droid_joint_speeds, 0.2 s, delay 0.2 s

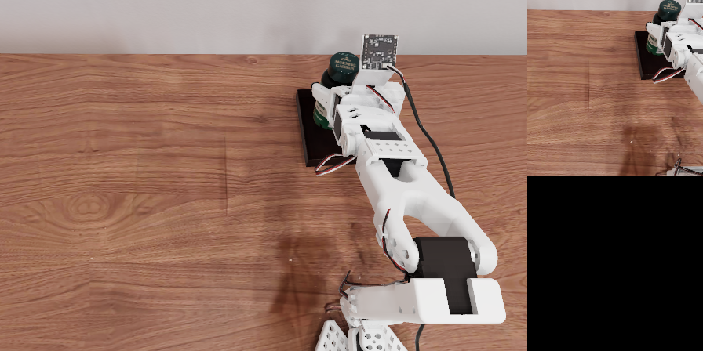R joints 4 -5 35 -1 -267, 302 -25 100, 87 -10 -48, -12 -99 0, 49. Camera 5 118 456, 44 -6 -89, -9 -100 2

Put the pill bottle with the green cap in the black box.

[0.01, 0.36, 0.10, -0.43, -0.01, 0.94]
